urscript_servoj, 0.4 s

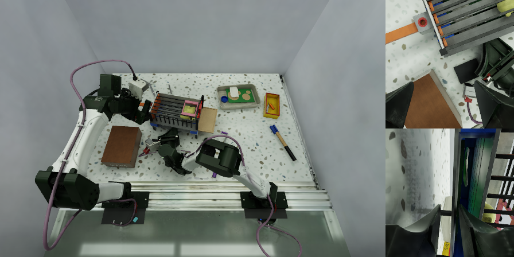R joints 68 139 72 56 58 -80, 334 102 58, 98 16 -12, 12 2 99, 25. L joints -4 77 74 -50 18 22, 322 240 214, 54 -34 -77, -54 -84 0, 84. Camera -113 11 860, 49 0 -87, 0 -100 0
servoj([1.1951, 2.4222, 1.2619, 0.9751, 1.0071, -1.3980]) # right
rq_move(180) # right
servoj([-0.0779, 1.3447, 1.2967, -0.8801, 0.3165, 0.3765]) # left
rq_move(7) # left

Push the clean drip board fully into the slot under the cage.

servoj([1.2462, 2.4233, 1.2638, 0.9744, 1.0076, -1.3983]) # right
rq_move(134) # right
rq_move(5) # left
